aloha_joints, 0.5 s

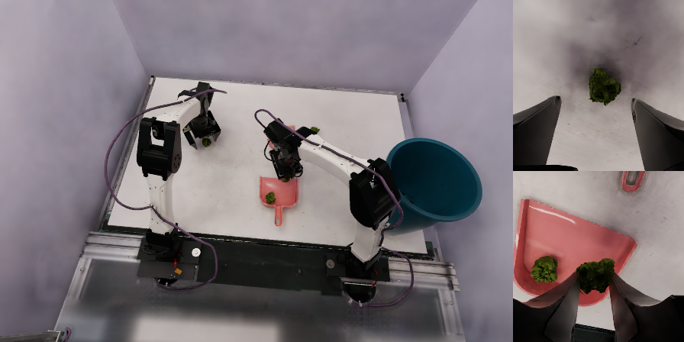R joints 43 109 84 -54 6 18, 278 -59 75, 22 6 -97, 40 -92 4, 27. L joints -8 124 97 -54 -10 -41, 422 262 32, 17 16 -97, 57 -82 -4, 74. Camera -161 19 947, 46 3 -89, 8 -100 1
[-0.140, 2.171, 1.692, -0.943, -0.174, -0.716, 0.88, 0.751, 1.903, 1.469, -0.936, 0.110, 0.320, 0.32]

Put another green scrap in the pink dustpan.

[-0.125, 2.189, 1.657, -0.835, -0.163, -0.701, 0.89, 0.813, 1.960, 1.370, -0.793, 0.072, 0.354, 0.30]
